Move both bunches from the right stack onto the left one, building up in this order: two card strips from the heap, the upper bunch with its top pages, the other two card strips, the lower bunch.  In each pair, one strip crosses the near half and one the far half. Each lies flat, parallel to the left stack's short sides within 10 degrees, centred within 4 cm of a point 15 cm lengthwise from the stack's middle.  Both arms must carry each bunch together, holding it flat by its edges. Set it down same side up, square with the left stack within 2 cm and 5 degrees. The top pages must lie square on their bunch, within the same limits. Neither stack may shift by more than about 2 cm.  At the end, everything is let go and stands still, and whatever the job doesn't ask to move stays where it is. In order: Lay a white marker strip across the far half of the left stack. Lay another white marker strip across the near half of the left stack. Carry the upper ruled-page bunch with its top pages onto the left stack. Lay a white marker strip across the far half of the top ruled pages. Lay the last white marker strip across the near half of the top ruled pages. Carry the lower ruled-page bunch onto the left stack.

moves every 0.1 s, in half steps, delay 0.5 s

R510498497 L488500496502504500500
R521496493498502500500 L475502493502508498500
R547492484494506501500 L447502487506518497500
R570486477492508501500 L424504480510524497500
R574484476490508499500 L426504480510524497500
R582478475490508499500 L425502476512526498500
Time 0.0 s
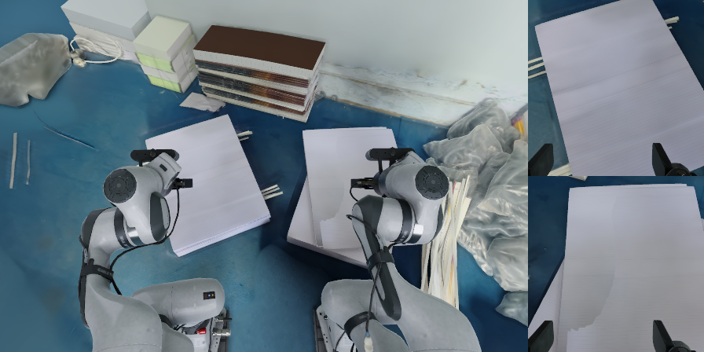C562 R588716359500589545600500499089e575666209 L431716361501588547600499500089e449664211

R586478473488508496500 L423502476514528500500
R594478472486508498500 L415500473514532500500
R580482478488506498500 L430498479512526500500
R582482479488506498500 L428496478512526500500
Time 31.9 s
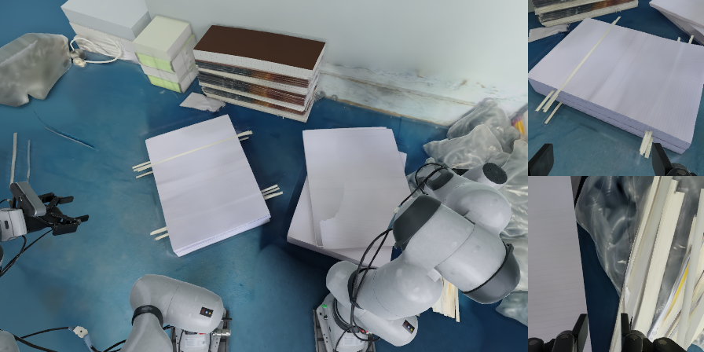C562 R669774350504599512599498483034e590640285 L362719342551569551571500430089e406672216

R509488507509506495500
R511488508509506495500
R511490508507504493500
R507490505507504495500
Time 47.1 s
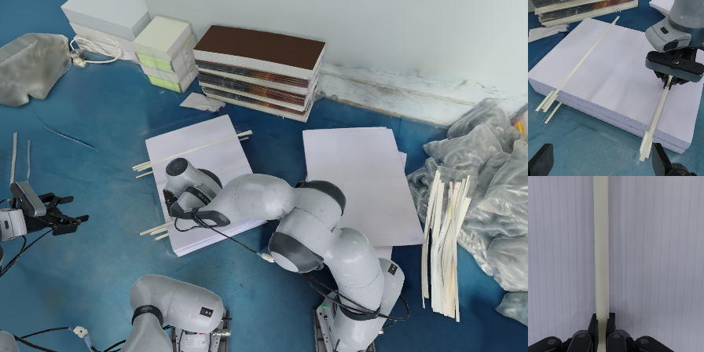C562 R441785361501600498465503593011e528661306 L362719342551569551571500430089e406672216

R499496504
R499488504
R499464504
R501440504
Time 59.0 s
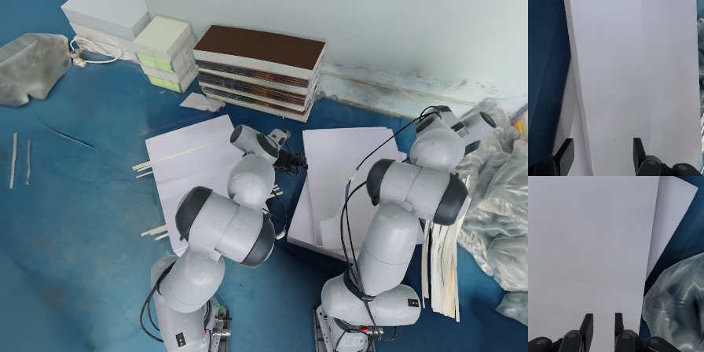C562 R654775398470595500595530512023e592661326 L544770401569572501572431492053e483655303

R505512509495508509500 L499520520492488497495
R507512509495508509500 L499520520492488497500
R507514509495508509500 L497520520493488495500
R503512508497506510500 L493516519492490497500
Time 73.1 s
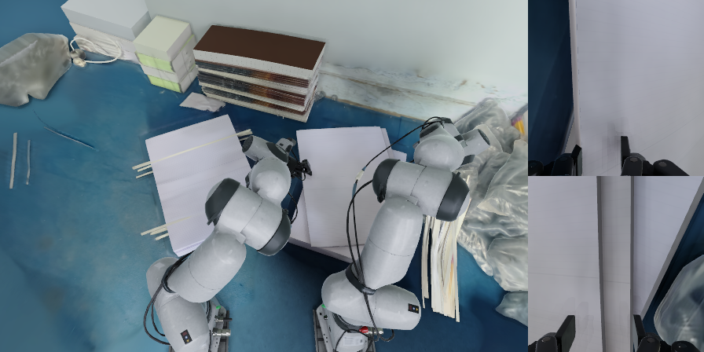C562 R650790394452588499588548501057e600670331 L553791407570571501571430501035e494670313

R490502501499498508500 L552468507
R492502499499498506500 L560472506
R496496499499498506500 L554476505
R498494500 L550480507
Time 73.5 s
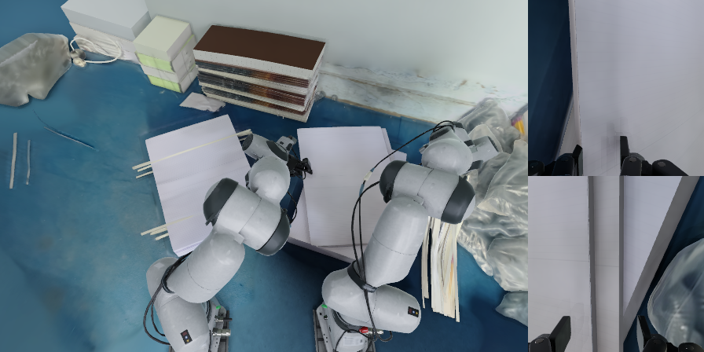C562 R651792392447585499585553502063e605673331 L553788408571571502571429500033e493669313

R498490502 L545484508
R498490500 L543486510
R498488500 L541488510
R498488500 L541490510
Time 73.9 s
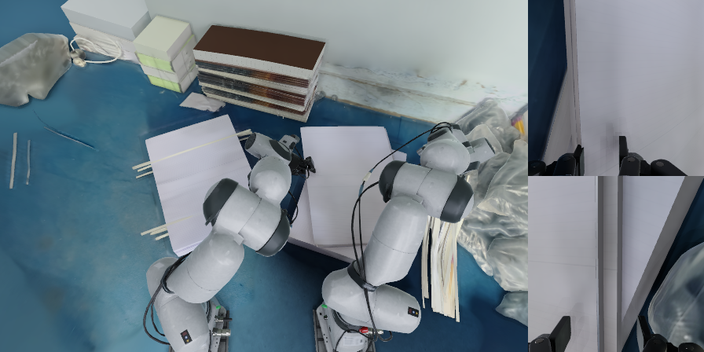C562 R650795392446584498584554503063e605674332 L558786407571570502570429499031e493668313

R496488499 L541490510
R496490499 L541492512
R496490499 L537492511
R498490500 L531494512
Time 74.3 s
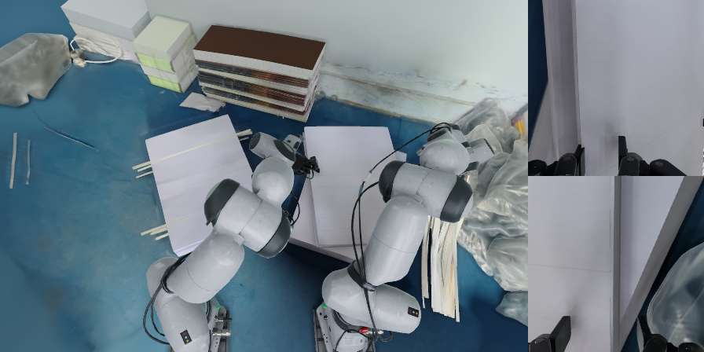C562 R650795392446584498584554503063e605675332 L561785407572570502570428499030e494669312

R500492500 L525496511
R500496500 L520496513
L519496513
L517496512
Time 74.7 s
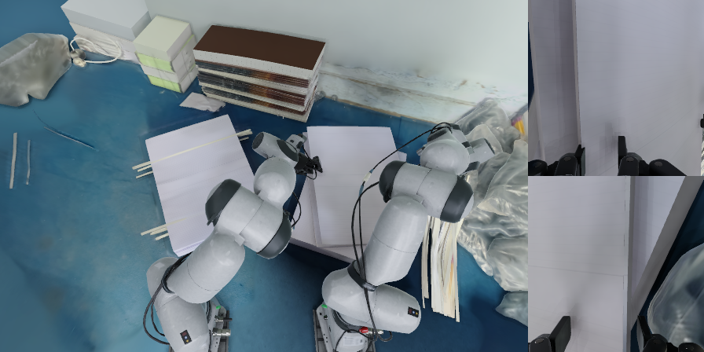C562 R650795392445584498584555503063e605675332 L564785407572569502570428499030e494669312

L517496510
L513498508
R494500499 L509500505
R492498499 L508500501
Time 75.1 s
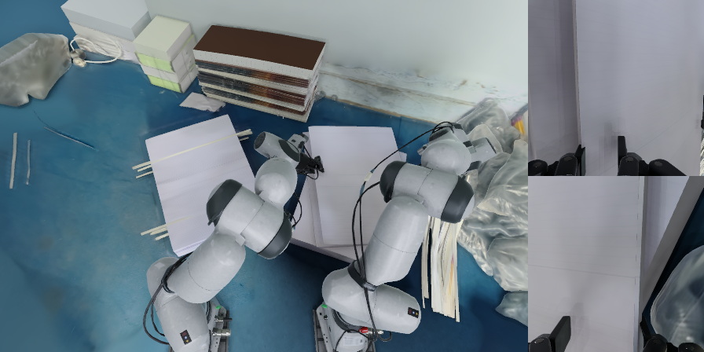C562 R650794392444583498583556503063e606675332 L565784407572569502569428499029e495670312

R492498499 L506500499
R492498499 L506500499
R490498501 L508498501
R488498500 L510496503
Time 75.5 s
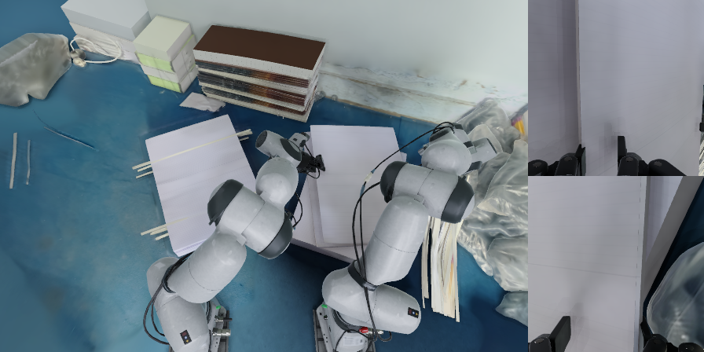C562 R651794392444583498583556503064e606676332 L567784408572570502570428500029e495670312

R484496500499500504500 L513492508500500498490
R478496499499500506500 L515490512501498496490
R474496501497500508500 L517488512
R470494500497498508500 L517488512
R467486502499498510500 L515490510
R466478501499498510500 L513490506
R466462501498498516500 L514492504
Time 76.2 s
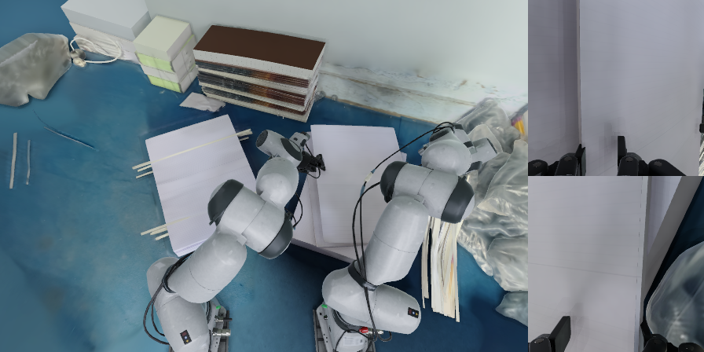C562 R651794392444583498583556503064e606676332 L567784409571570502570429500029e495670312

R467444502499500522500 L514492502
R471424504498500530500 L514492500
R475410509499500536500 L517492496
R480408511501500536490 L519492492
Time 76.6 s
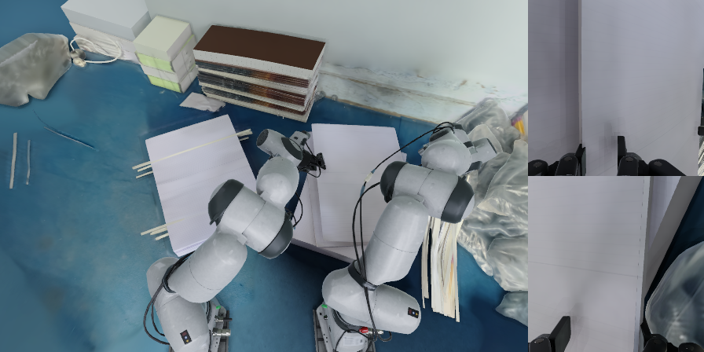C562 R651794392444583498583556503064e607676332 L567783410571570503570429500029e495671313

R484412516501502534490 L517494490
R485430518500502528481 L518496488
R483444520499500522489 L518496486
R487456522498500514460 L518494484
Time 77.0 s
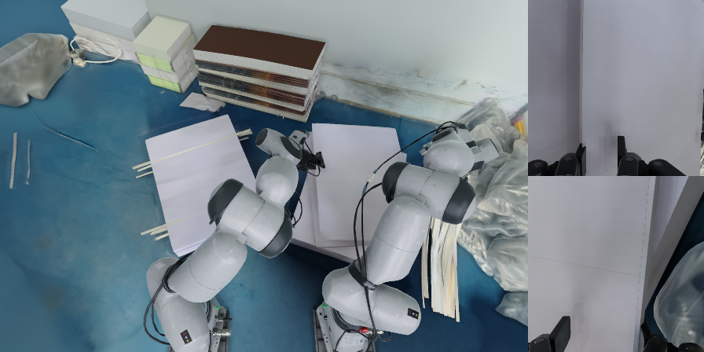C562 R650790390438578496578562503064e610678332 L566783412572570504570428500029e495671313

R485460522497500510460 L518492484
R485454520497500508461 L516484484
R483448520499500506467 L519474482
R482440516499502506469 L519462482
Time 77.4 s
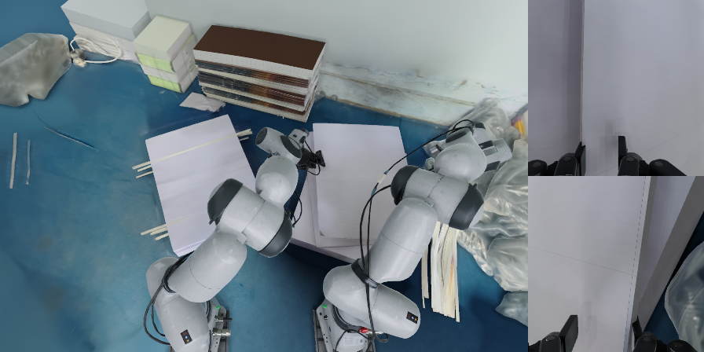C562 R653784390430571498571570504043e615681330 L566782413572570505570428501030e495671313

R482434514497502506470 L517452480
R480428511497502506470 L515444478
R479424509497502506470 L513440476
R479430507497502506490 L513446476
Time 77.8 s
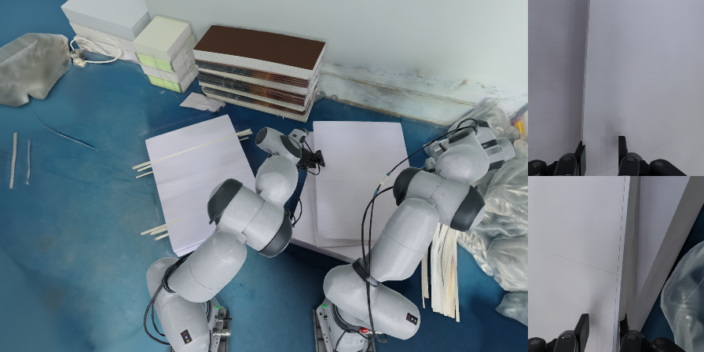C562 R655783391429571497571571504030e617683330 L566782413571570505570428501030e495671313

R479436503497502506490 L514454474501504496490
R480446501497502504490 L514464472501504496490
R480454501497502504490 L512472469499504496490
R478458501496502503490 L512476469499504496490
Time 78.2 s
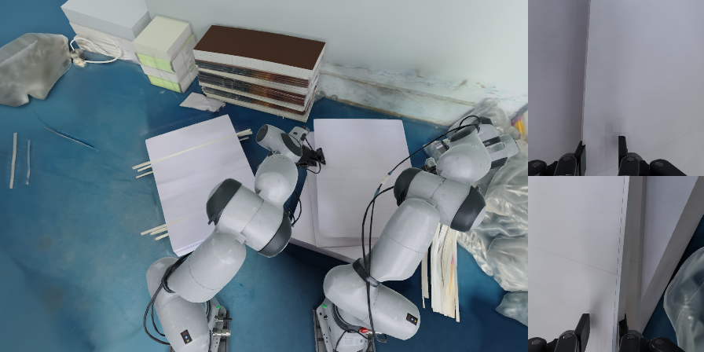C562 R655779392429570497570571505030e617683330 L567778414571570505570429501030e494670313

R478460501496502503490 L510478469499504496490
R478460501496502503490 L510478469499504496490
R478460501496502503490 L510478469499504496490
R478460501496502503490 L510478469499504496490
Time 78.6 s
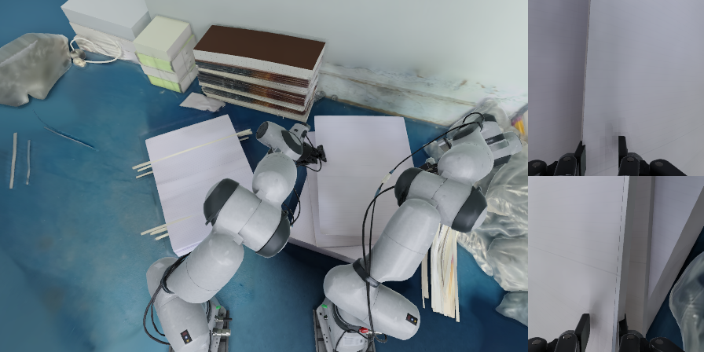C562 R655777393429570497570571505030e617682329 L567775415571570506570429501030e493668312

R478460501496502503490 L510478469499504496490
R470460496496502503490 L503478466
R465460493 L493478461
R445460489496500503490 L472476454499500496490
R427460484496498503490 L450474449501498496490
R405460483496494501490 L427472444501496496490
R393460482496492499490 L411470440501494496490
R401462483498494498490 L421470441503496494490
R397462482498492498490 L417468443503496494490
R396462480498492498490 L415468442503498494490
R392462480500492498490 L411468442503496492490
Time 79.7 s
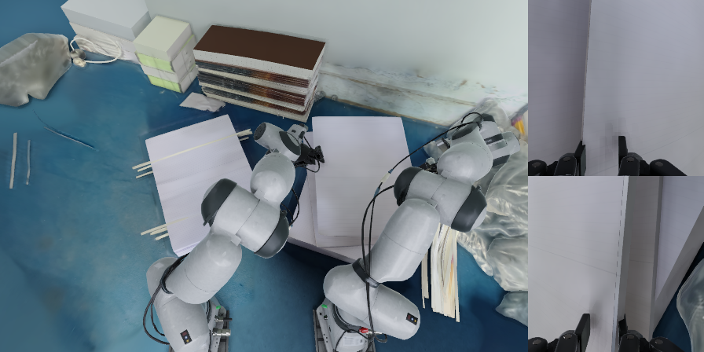C562 R651776392428569496569572505029e615680329 L562775413570571507571429503030e491665311

R412466480500494498490 L432470449503500492490
R409464484500494498490 L430470450503500492490
R405464485500494498490 L426470452503498492490
R394464490500492498490 L416470452503498492490
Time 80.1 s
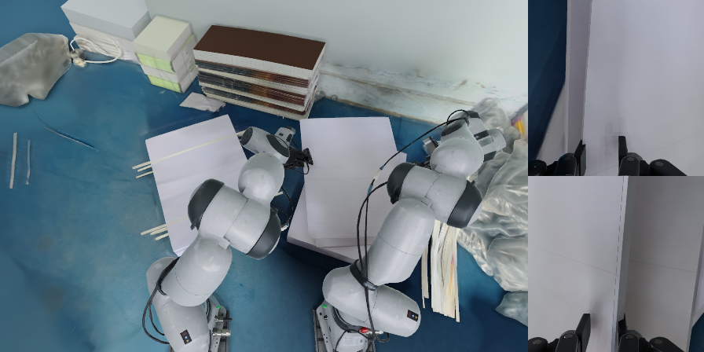C562 R640775392428569493568573507029e609675330 L551775410569571510571430506030e486660309

R413466488500494498490 L433470457503500492490
R407466490499494496490 L429470458503498492490
R405466489499494496490 L427470458503498492490
R396466492499494496490 L419470457503498492490
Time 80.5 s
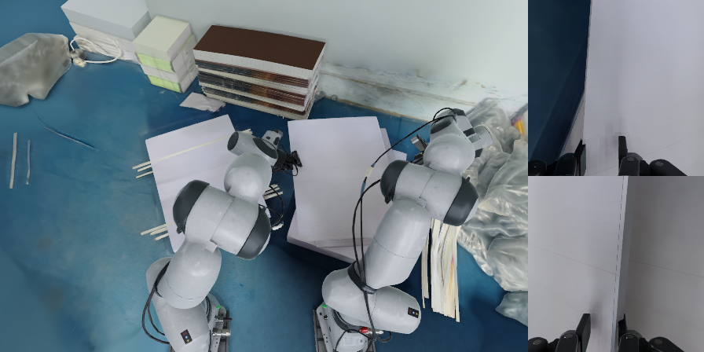C562 R628774393428568490568573509029e603669329 L538774407569571513571430509030e479654306

R415466489499494496490 L439472460503500492490
R411466490499494496490 L435472461503500492490
R408466492499494496490 L430472462503498492490
R398468492499494496490 L422474461503498492490
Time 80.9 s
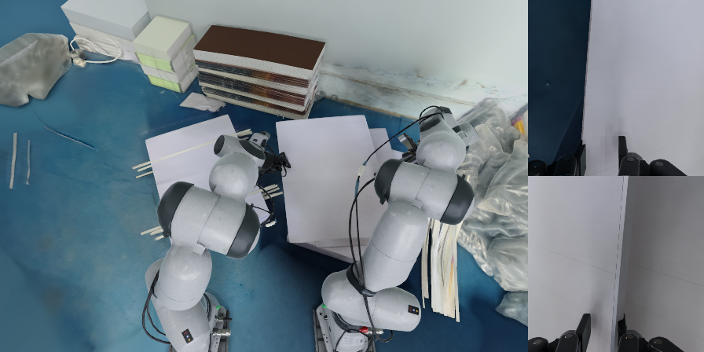C562 R618773394428568488567573512028e598665328 L527773406568571515571430511030e474651305

R416470491501496496490 L440474464503500492490
R412470492501496496490 L436474465503500492490
R408470494501496496490 L434474465503500492490
R399470499501494496490 L424476466503498492490
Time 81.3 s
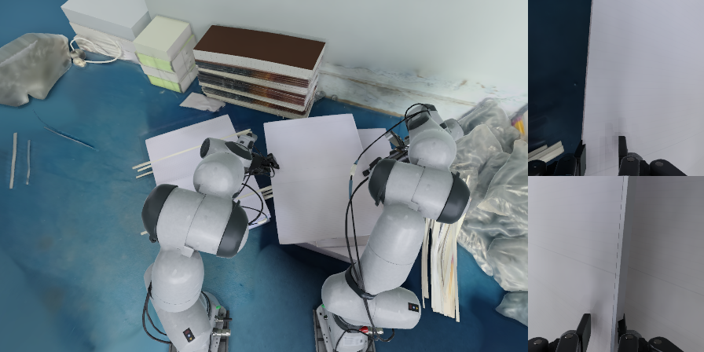C562 R605772396428568484566573514028e593662326 L514772404568571518570430514031e467647303

R418470497 L442476468503500490490
R413470499 L440476468503500490490
R411472500502498498490 L438476467504500488490
R403472501502498498490 L428476468504498488490
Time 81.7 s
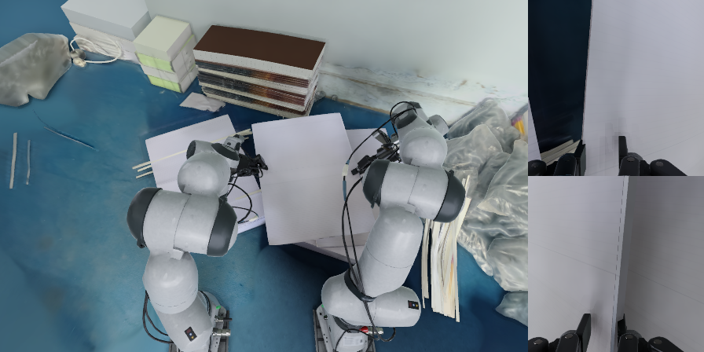C562 R593771397429568481566573516028e589660325 L502772403567572520570431516031e461645302

R421472500 L448478469504500488490
R417472501503498496490 L444478468504500488490
R415474503 L444476468504502486490
R406474506504498497490 L434476469504500486490
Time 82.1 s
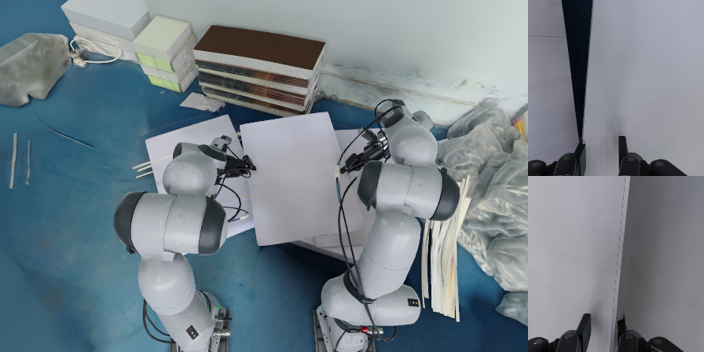C562 R582771399430568478566573518028e585658325 L490771403565573522571431518031e456644301

R423476502 L452476469504502486490
R421476504 L450478469504502486490
R419476503504500497490 L447478471504502486490
R410478506502498498490 L439478472504502486490
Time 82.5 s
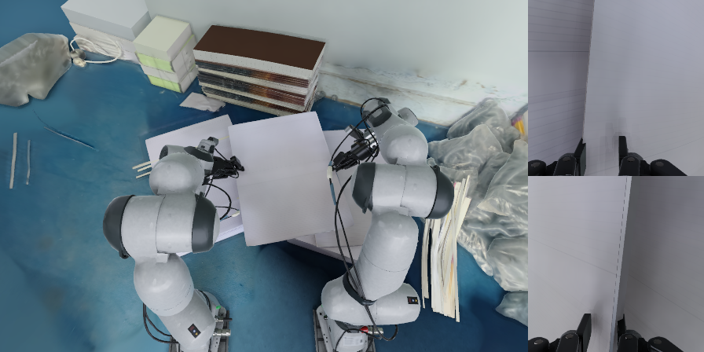C562 R570771400431568476565573520027e581658324 L478772402563573525571432520031e453643300

R427478504 L457480474504502486490
R425478506 L453480476504502486490
R420480510504500497490 L448482479504502486490
R411482514504500497490 L440484480504500486490
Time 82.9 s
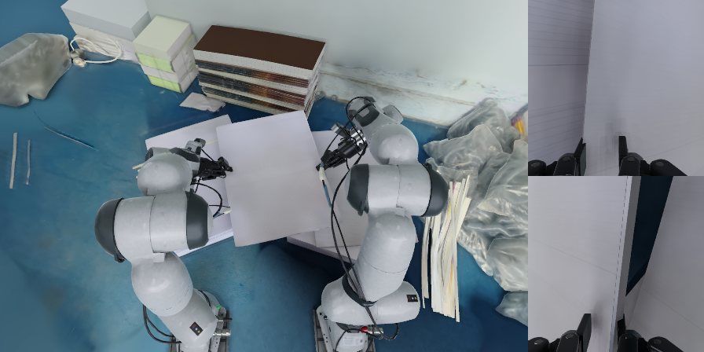C562 R558771402431568474564573522027e577657324 L466772402563573526570432522031e449643300

R428482513 L456484482504502486490
R423482516503500496490 L451486487504502488490
R421484520 L449488491504502488490
R410486524503500496490 L440490494504502488490
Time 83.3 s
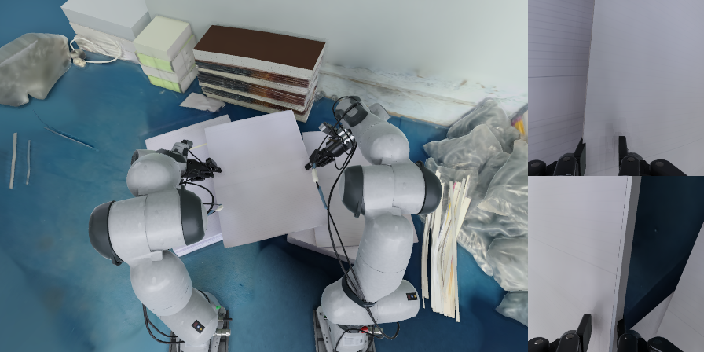C562 R547770403432567472563574524027e574657325 L454772401562573528569432524031e447643301

R426488522 L456490494504504488490
R420492524 L450492495503504490490
R416494525503500496490 L446492497503504490490
R407496528 L436494497503502490490
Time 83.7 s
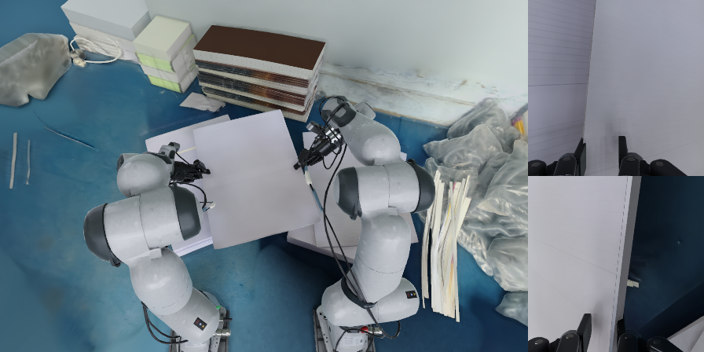C562 R535770404432568471563574525027e571657325 L443772399562573530568431525031e444643302

R424494526502500498490 L454492496503504490490
R420496526 L450494497503504490490
R416496527502500498490 L446494497503504490490
R405496530 L436494499505504491490
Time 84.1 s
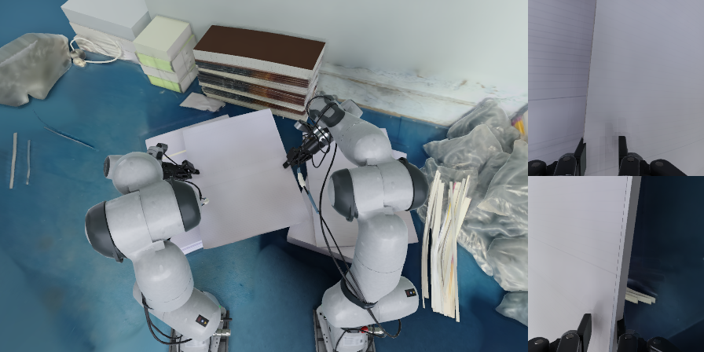C562 R524770405433568470563573526027e568658325 L432772399562572531568431527031e444645306

R422494526503500496490 L452492498505504491490
R418496527 L448494499505504491490
R415496529503500496490 L445494501505504491490
R407496530 L437494504505504491490
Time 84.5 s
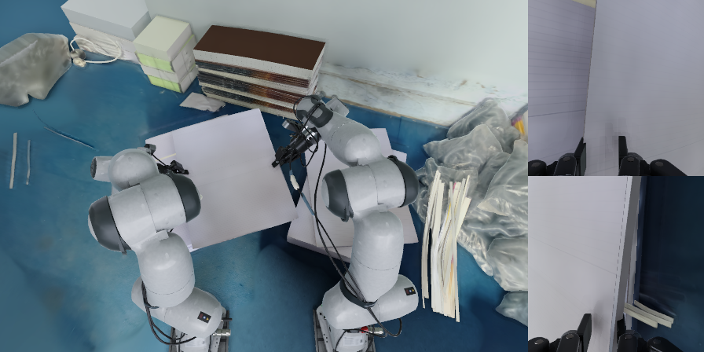C562 R513771407433568469562574527027e564660327 L421773400561573532567431528031e442647311

R428496529 L457492502505506491490
R430496527504502499490 L459494503505506491490
R438496526 L467492504505506491490
R440496526 L471492504505506491490
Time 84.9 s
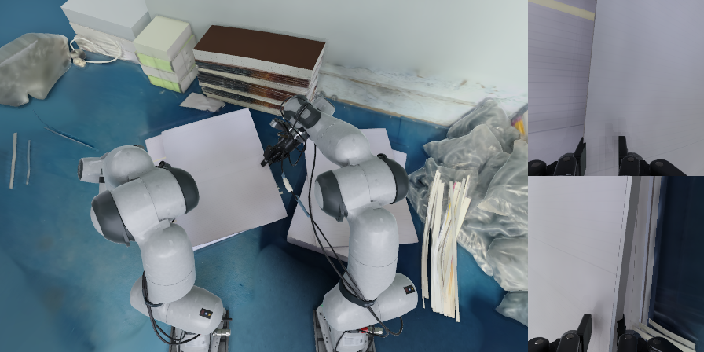C562 R503772408434568467562574528027e561663329 L411774400560573533567432529031e441650315

R444494525504502499490 L475490503505506491490
R450492524 L480490501506506489490
R457490522 L486488500506506489490
R463490521 L492488499508506489490
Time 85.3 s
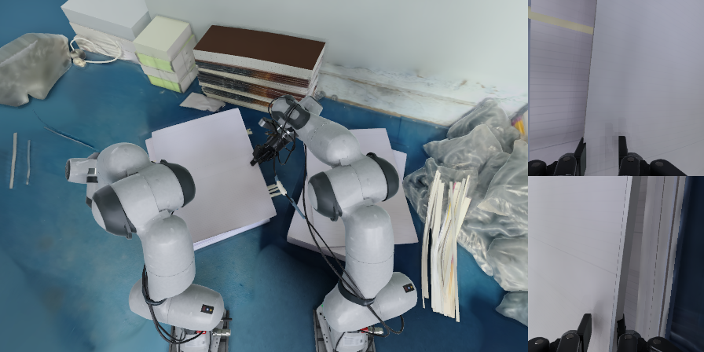C562 R492772410434568466561574528027e557666331 L400775400560573533567432530031e438654321

R467490522 L496486499507506491490
R467490520 L498486498507506491490
R471490520 L502484498507506491490
R473488519504502497490 L503484496507506491490
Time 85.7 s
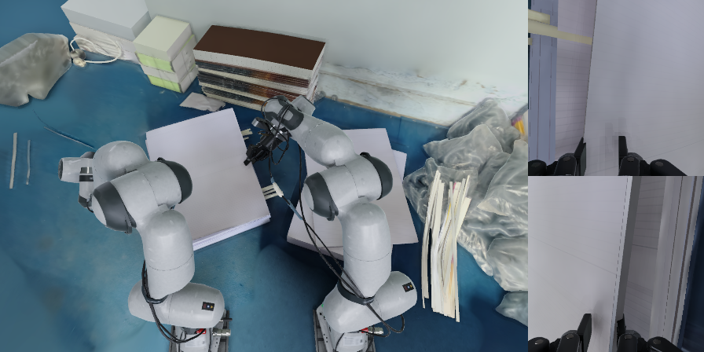C562 R486773411434567466561574528027e555668333 L394776401560573533566432531031e435657324

R473488519504502497490 L503484496507506491490
R478488517504502497490 L506484497507506491490
R481488518504502497490 L511484495507506491490
R486488516504502497490 L515484494508506489490
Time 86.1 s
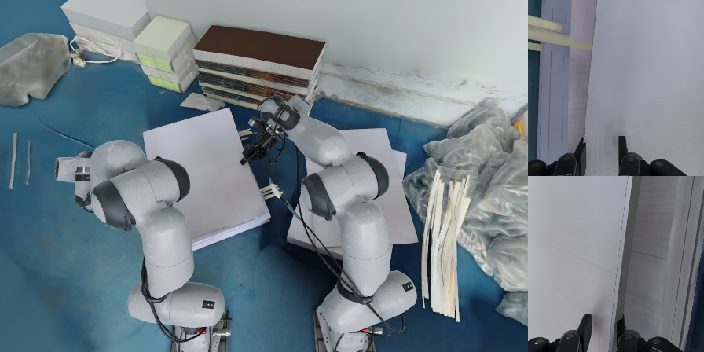C562 R483774412434567466561574529027e554670333 L391776402560573533566432531031e434659326

R488488515504502497490 L517484494508506489490
R488488515504502497490 L519484494508506489490
R488488515504502497490 L519484494508506489490
R490488513 L519484494507506491490
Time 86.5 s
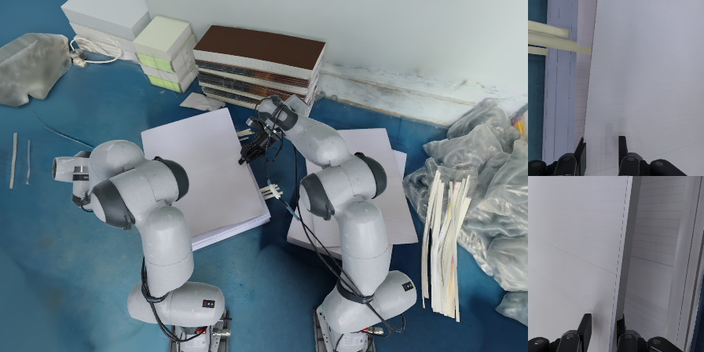C562 R480774412435567466561574529027e553671334 L388776402559573533566432531031e433659326

R493492509 L521486495507506491490
R495496507 L523488497507504493490
R495498505 L524490499505504493490
R496498503 L524490501505504495490
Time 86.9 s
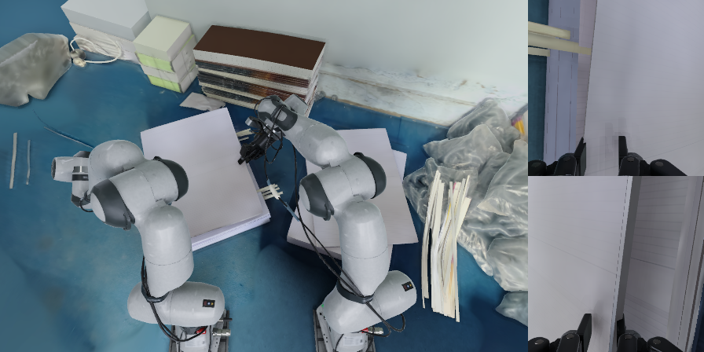C562 R480773413435568466561574529026e553671334 L388776402560573533566431531031e432660327

R496500503 L524490501505504495490
R498504502 L528494500505502495490
R502508502 L532496500505502495490
R510518501500500498490 L542504502505500495490
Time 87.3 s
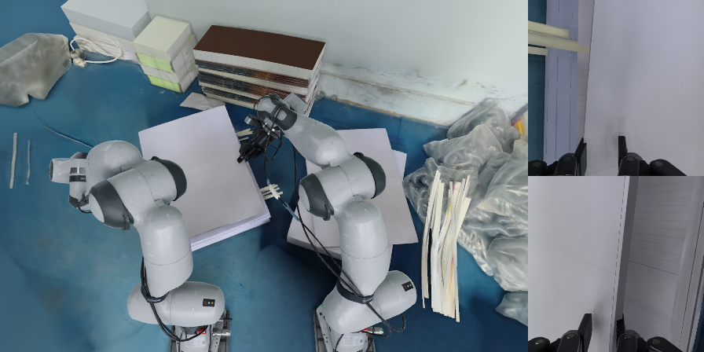C562 R479772414435568467561573530026e553671334 L388775401561572533565430529030e431660327

R516528500 L550512503505498495490
R516538498498498498490 L552518503507498495490
R513542496 L550520503506496497490
R509542495 L542518504506496497490
R503540496 L536514505506496497490
R502532500 L529506506506496497490
R502526502 L525500507506496497490
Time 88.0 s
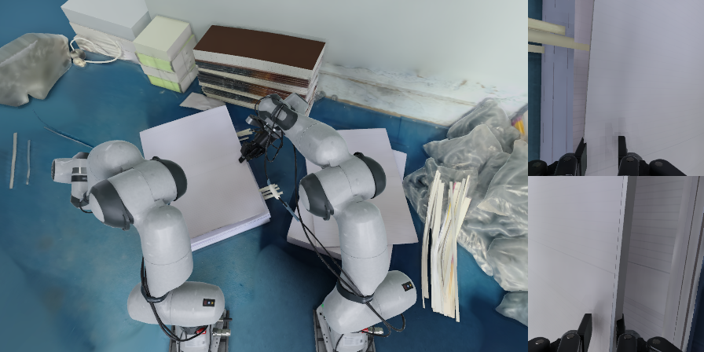C562 R481774414435569467562573530026e553672334 L390777401562571533565430529030e431660327

R502514500504498501522 L521496507506496497490
R500506500504498501522 L519492507506496499490
R504506499504498499530 L515492506506496499490
R508506497502498498520 L510492501506496499490
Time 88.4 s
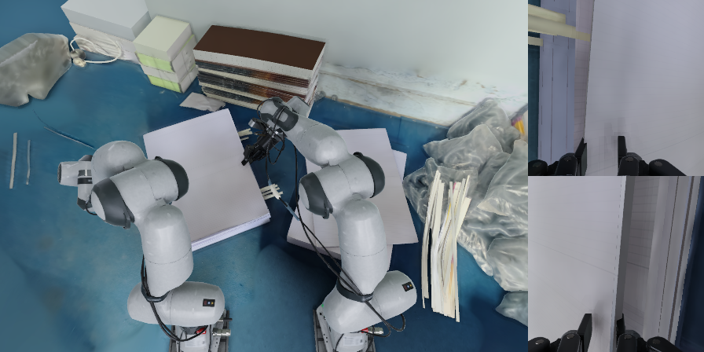C562 R484779414436569466562573529026e553674336 L392781401562571533565430529029e432661328

R518512498502498498514 L504490501506494501514
R528518500 L502488500506494501511
R536516501500498498505 L502486500506492501522
R544514504 L502482502506492499514
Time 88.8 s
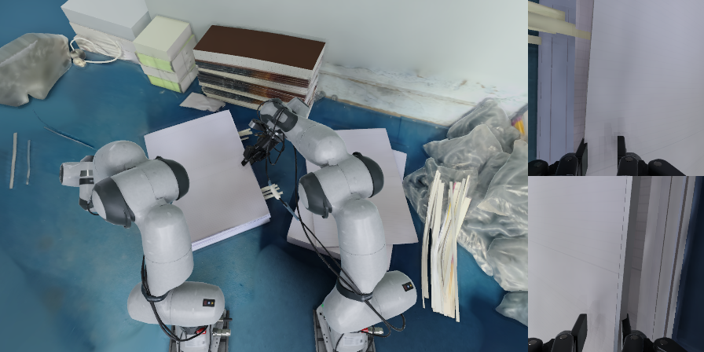C562 R484781414436569466562573530040e553674336 L393782401562571533565430529028e432661328

R552502507502498498495 L498486498506492501515
R557492508500496498494 L493494493504492501506
R566488507500496498489 L488504486502492502508
R568482503498496498494 L481512479499492504500
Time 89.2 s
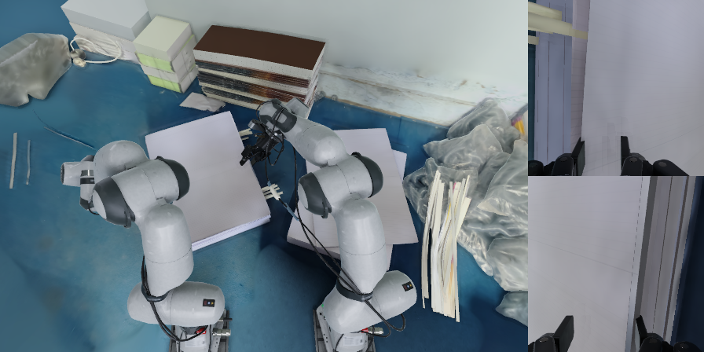C562 R484782414436569466563572530059e553675337 L393782402563571533565429529040e432661328

R568480501498496498484 L473512476499492504505
R567480497498496498489 L466514471497492504500
R563482494496494497481 L458504468497494504500
R561484494496494497491 L452494465497494504500
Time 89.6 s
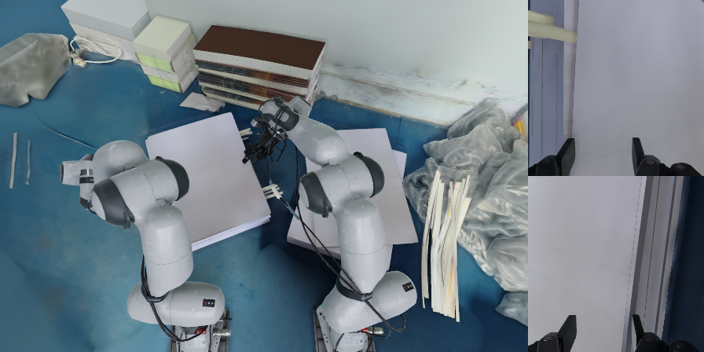C562 R487780417436570468563571531054e554675337 L394780403563570534565429528055e432661328

R559482494496496497488 L448472465
R555484493 L450456467
R548490488 L461456473
R544492486496496497500 L469454476
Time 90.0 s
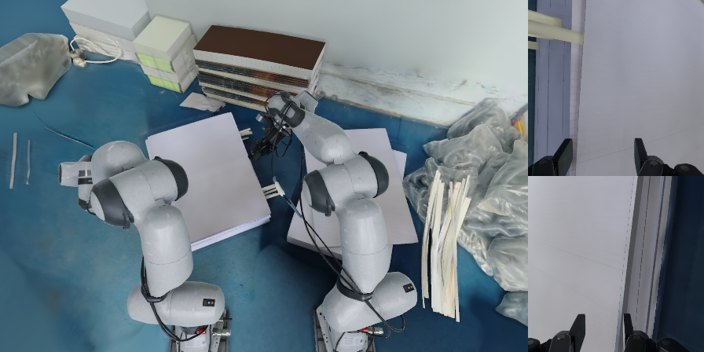C562 R492776420436570468563571531038e556674337 L392780402562570535564429529060e431660327

R541496483497496496500 L477458477
R539498483497496496500 L481462479
R539498483495496495500 L483466480
R539500483494498497500 L485470480
